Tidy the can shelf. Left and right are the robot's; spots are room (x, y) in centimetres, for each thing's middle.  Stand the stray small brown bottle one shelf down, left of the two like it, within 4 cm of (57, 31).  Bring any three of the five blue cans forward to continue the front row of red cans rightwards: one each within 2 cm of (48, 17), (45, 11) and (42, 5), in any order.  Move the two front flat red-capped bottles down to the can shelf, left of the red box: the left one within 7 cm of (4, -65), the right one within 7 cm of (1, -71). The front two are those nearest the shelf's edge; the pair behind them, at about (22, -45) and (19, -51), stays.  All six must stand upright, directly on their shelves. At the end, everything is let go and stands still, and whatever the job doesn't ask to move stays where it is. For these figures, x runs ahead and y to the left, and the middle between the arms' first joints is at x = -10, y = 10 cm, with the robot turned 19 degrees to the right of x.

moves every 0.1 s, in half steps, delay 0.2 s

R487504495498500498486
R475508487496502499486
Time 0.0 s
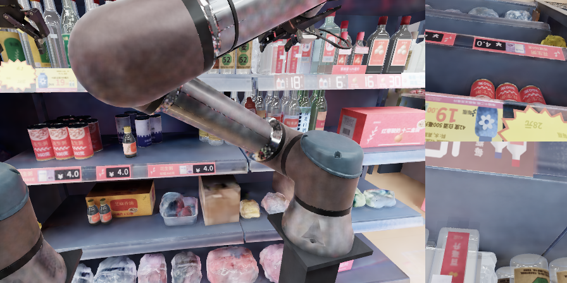C519 R552487446481554582403503476088 L377493400487589543403498474088

R449514475489504498486
R428520463487504497490
R404524448483506498500
R387526438481506496500
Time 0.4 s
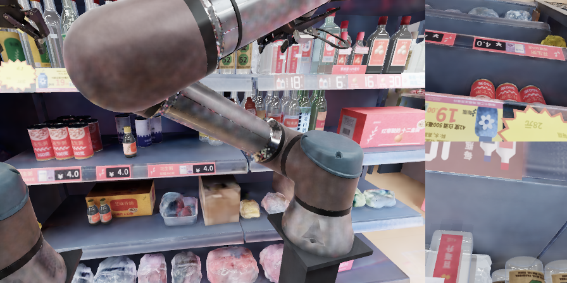C519 R549488444482555581403503476076 L377493400487589543403498474088

R381526429483506496500
R378524425485504497500
R383524426489504498500
R383524426492504500500
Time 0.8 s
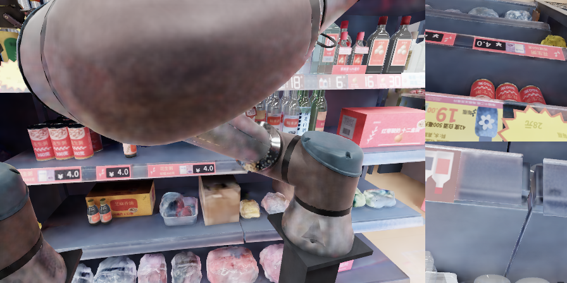C519 R536491437484562576403503477074 L377493400487589543403498474088

R384528424
R382534425
R379548419502500500500
R376562416508498500500
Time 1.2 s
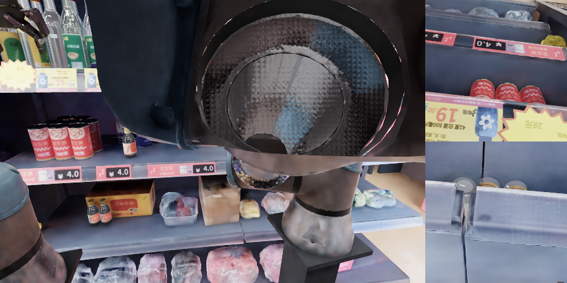C519 R522494428486566574402503479074 L377493400487589543403498474088

R370588417515496503500
R367610420522492505500
R372628435524490507500
R379640448527486508500
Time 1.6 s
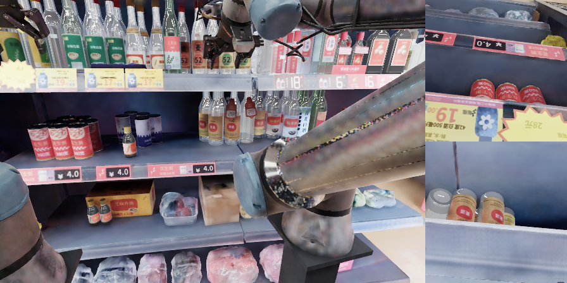C519 R507502419485564575402503478074 L377493400487589543403498474088

R395640463525484509500
R408638476525484509500
R427632484523482509500
R439624492521482510500
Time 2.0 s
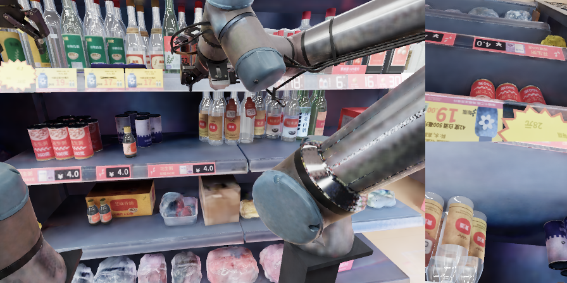C519 R492517413479556580404503474074 L377493400487589543403498474088

R454616494518482508500
R462608496516482509500
R474592496514482507500
R483580496510484508500
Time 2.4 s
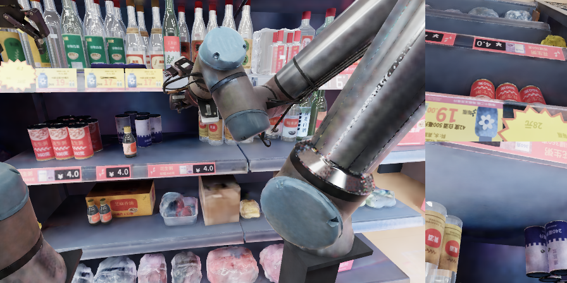C519 R484533412471547583406502467074 L377493400487589543403498474088

R491560496508488506500
R495546495505490505500
R497530497505494503500
R500518498
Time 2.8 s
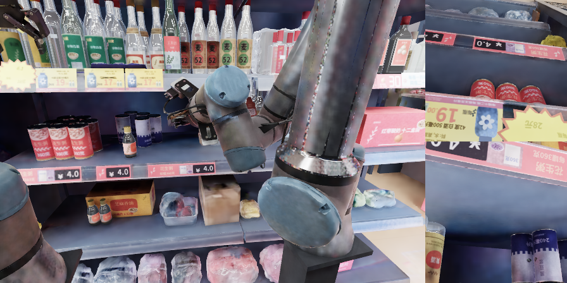C519 R481543412464542583408500461074 L377493400487589543403498474088

R500510500
R500506500
hold
hold
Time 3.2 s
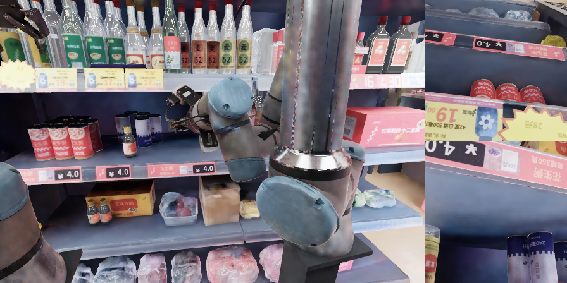C519 R481545412462541583409500459074 L377493400487589543403498474088

hold
hold
hold
hold
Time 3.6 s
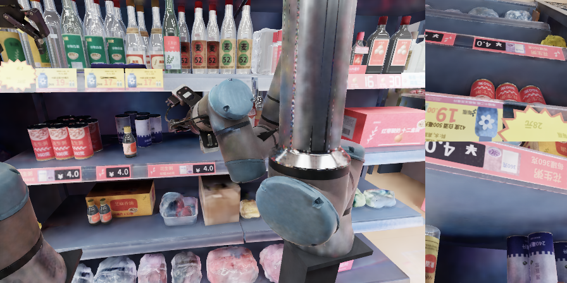C519 R481546412462540583409500459074 L377493400487589543403498474088

R482504504
R465510508498502498500
R428520517495504497500
R396530522495506497500
R359542530493508497500
R330552535493510497500
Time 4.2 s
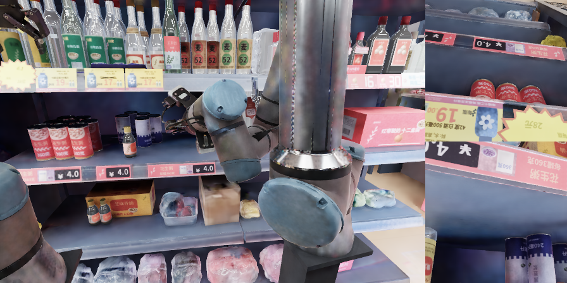C519 R477547413463542583409500459074 L377493400487589543403498474088

R310560542494512499500
R299564546494512499500
R306564551496512499500
R318562554496512499500
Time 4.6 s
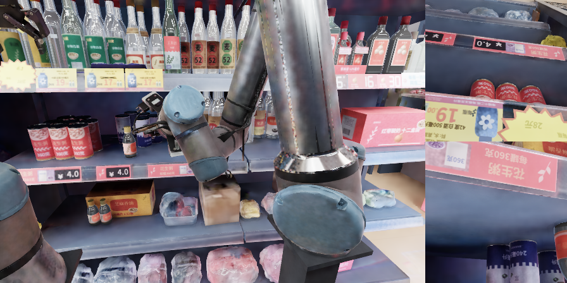C519 R459553417467544583407500463074 L377493400487589543403498474088

R348554551496510499500
R375546547498508498500
R415532534
R447520520
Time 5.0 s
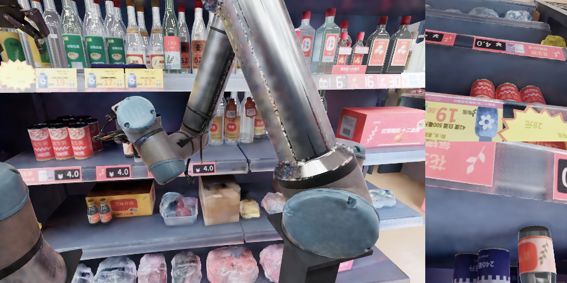C519 R437560423471546584405500467074 L377493400487589543403498474088

R472510511
R485504506
R492500502
R496500501
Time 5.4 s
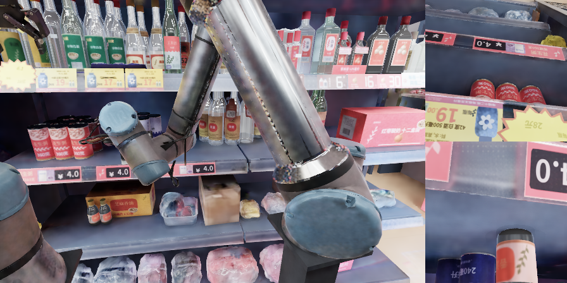C519 R429563427473547584405501469074 L377493400487589543403498474088

hold
hold
hold
hold
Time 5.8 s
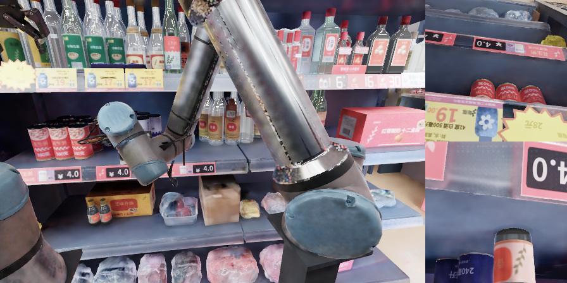C519 R428563427473547584405501469074 L377493400487589543403498474088

R489508515
R476518530
R465530551
R458540569
R462542574
R468542573
R477534561
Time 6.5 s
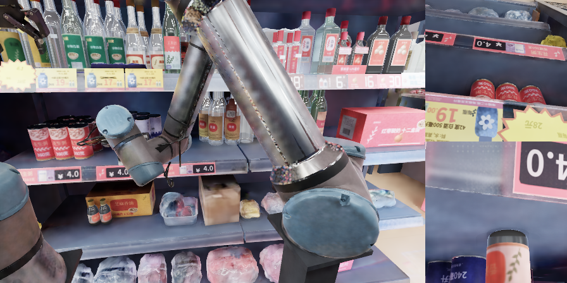C519 R425566432473547584405500469074 L377493400487589543403498474088

R484526547
R491518531498500500460
R495510522498500500460
R499506513498500500460
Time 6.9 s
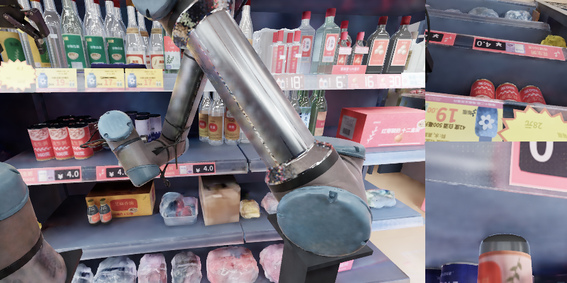C519 R421571439473547584405500469074 L377493400487589543403498474088

R500504508
R501502506500502500460
R501502504500502500460
R500496502500502500460
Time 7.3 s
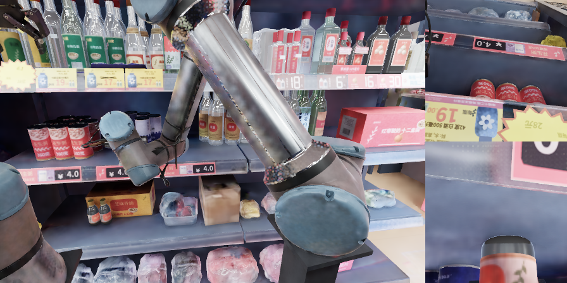C519 R421571441473547584405500469045 L377493400487589543403498474088

R502490502500500500460
R502482500500500500460
R502474500
R500474500
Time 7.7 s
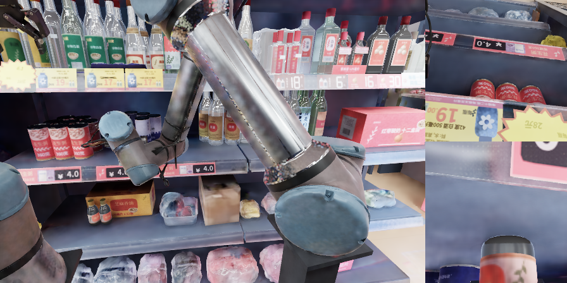C519 R421571441473547584405500470044 L377493400487589543403498474088

R500478500
R500486500
R500490500
R500492498
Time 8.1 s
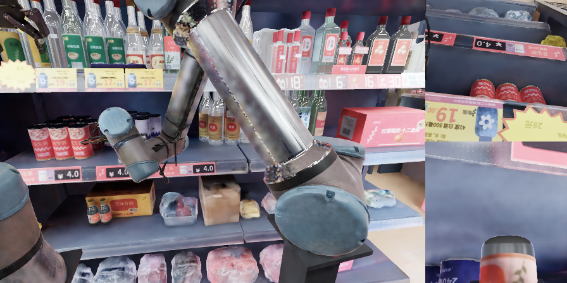C519 R421569441473547584405500470044 L377493400487589543403498474088

R500494498
R500496498
hold
hold
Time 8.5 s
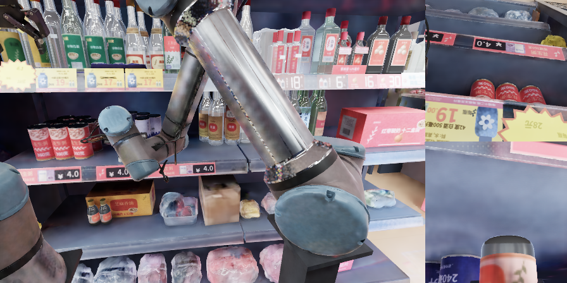C519 R421568441473547584405500470044 L377493400487589543403498474088

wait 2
R499496486500498500490
R496490472500496500490
R490478441500490500490
R486466413500486500490
R477462372500478500490
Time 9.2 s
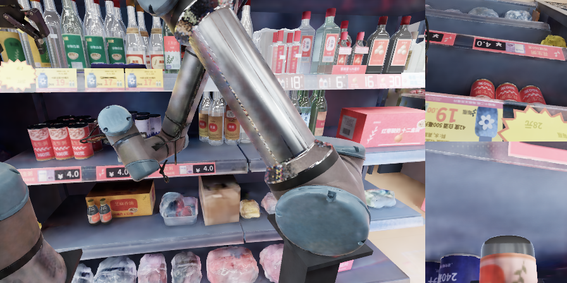C519 R421568440472547584405500469044 L377493400487589543403498474088

R471460340500472500490
R465480323500468500490
R460500316500466500490
R455540332500466500490
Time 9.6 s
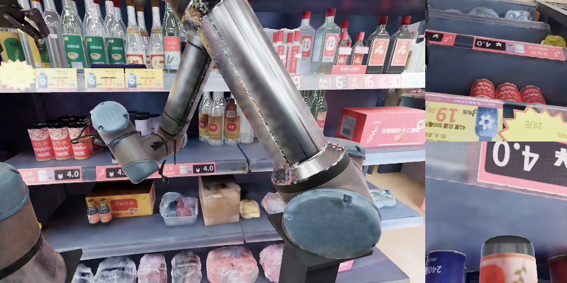C519 R418563426466547581408500461044 L377493400487589543403498474088

R453572349500466500490
R446618379500466498490
R441656405500466498490
R434682437500470498490
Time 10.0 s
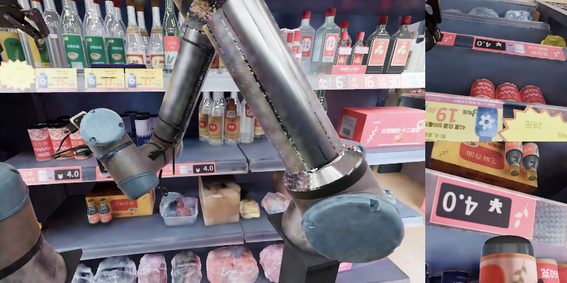C519 R413566406455547576414500449044 L377493400487589543403498474088

R429698461500472500490
R426704488500476500490
R422708508500480500490
R416700529500486500490
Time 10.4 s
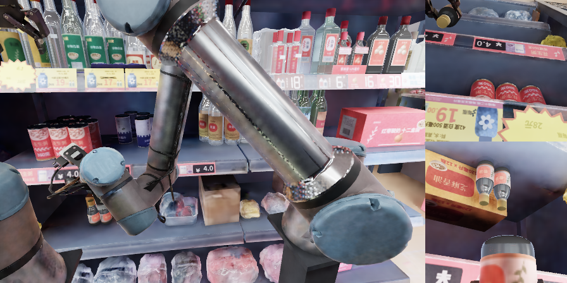C519 R405586397445547569422500438044 L377493400487589543403498474088

R415690548500492500490
R409674560500500500490
R407660571500506500490
R398648581500514500490
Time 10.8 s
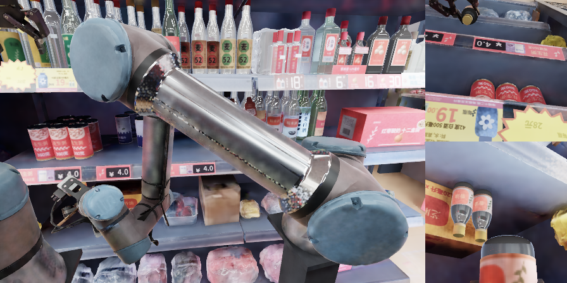C519 R395609399441547565426500433044 L377493400487589543403498474088

R388640592500522500490
R376632602500530500490
R365624611500536500490
R365614617500540500490
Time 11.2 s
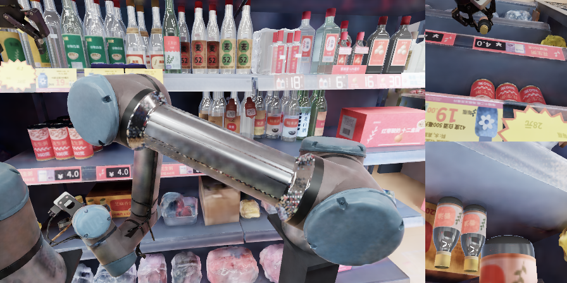C519 R382627408444547568423500436044 L377493400487589543403498474088

R363606620500542500490
R378592612500538500490
R391582607500534500490
R413572594500528500490
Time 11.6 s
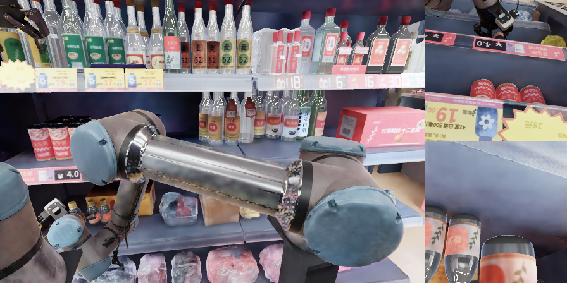C519 R366641422455547576414500449044 L377493400487589543403498474088

R431564586498522500490
R451558573498516500490
R465552563498510500490
R480544548
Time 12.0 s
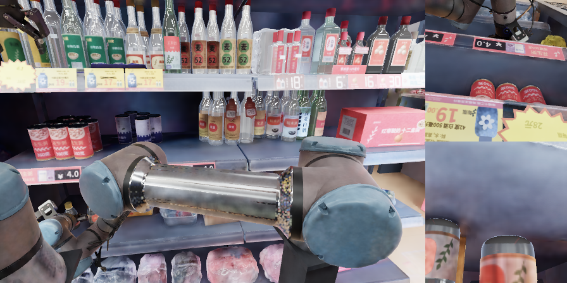C519 R354650433465547581408500460044 L377493400487589543403498474088

R489538533
R495528522
R499520513
R500514508
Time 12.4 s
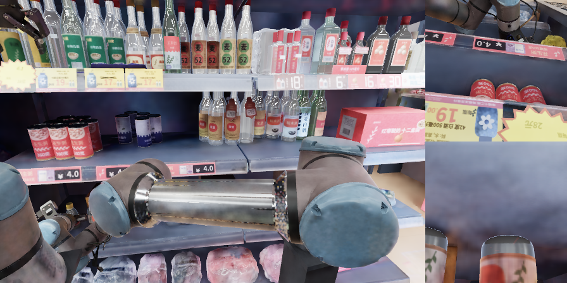C519 R350655439467547582407500463044 L377493400487589543403498474088

R501510506
R503508503
R503506503
R503504503
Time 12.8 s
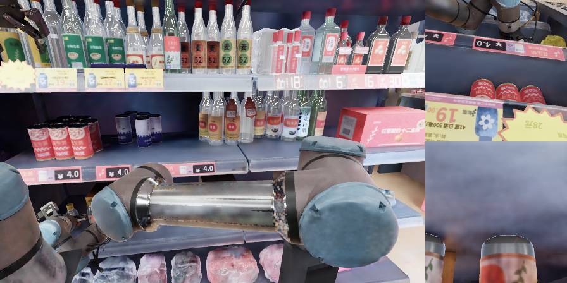C519 R350657440467547582407500463044 L377493400487589543403498474088

R503504503
hold
hold
hold
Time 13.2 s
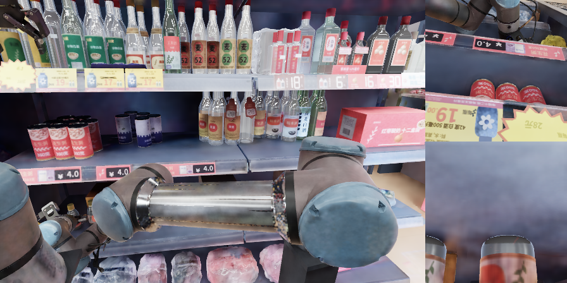C519 R350657440467547582407500463044 L377493400487589543403498474088

hold
hold
R500500498502500500515
R500500498502500500515
R500500498502500500515
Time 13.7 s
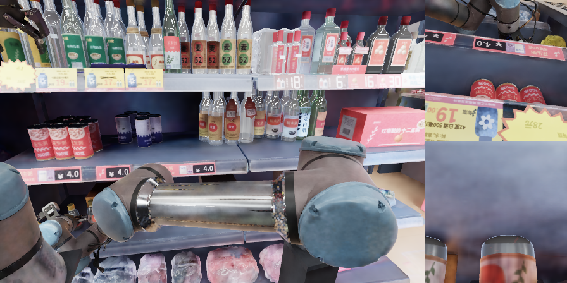C519 R350657440467548582407500463044 L377493400487589543403498474088

R500500498500500500515
R507492478500500500514
R513486460
R527476440
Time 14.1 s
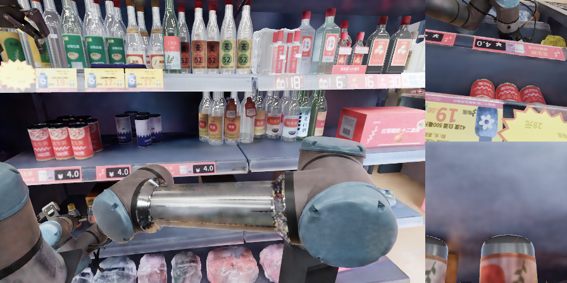C519 R350657440468547582407500463059 L377493400487589543403498474088

R535462428
R565454424498498500500
R591446422496496501500
R626434424492496500500
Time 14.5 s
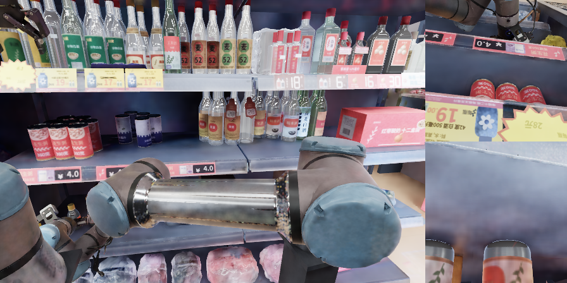C519 R353656434468547582407500463059 L377493400487589543403498474088

R653424424490494500500
R674414425488494501500
R687408428488496501500
R691400431490498502500
